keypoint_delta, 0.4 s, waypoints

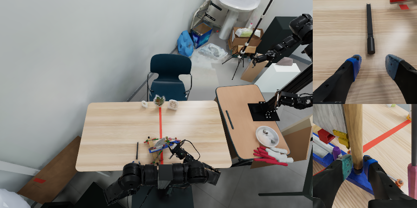R 104 1240 360, -66 31 68, 67 -16 72, 13. L -143 1300 232, 1 43 90, 100 0 -1, 35. Camera 1329, 1 87 50, 100 -1 0

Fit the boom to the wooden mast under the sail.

R500500500509498509491502490 L500519535503502499494502498
